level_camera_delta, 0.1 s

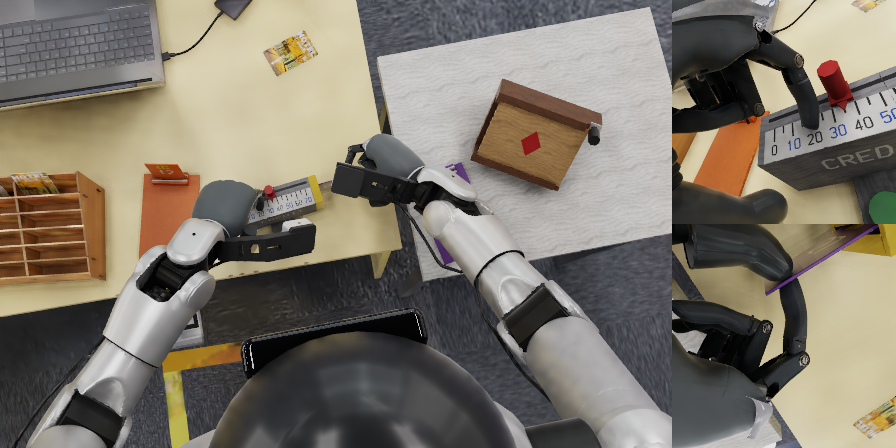R 18 1206 278, -68 72 -17, -26 -1 97, 0, tips 49 122 88, 41 127 115, 16 103 60, 2 115 66, -20 114 63. L -129 1172 195, 7 99 -14, -19 -12 -97, 46, tips 57 -102 112, 46 -161 112, 21 -111 51, 1 -118 56, -19 -119 55. Camera 1260, 0 99 16, 100 0 0

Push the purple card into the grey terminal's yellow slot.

R493500498500500500500t500500500i500500500r500500500 L497506496498500502504t500500500i500500500
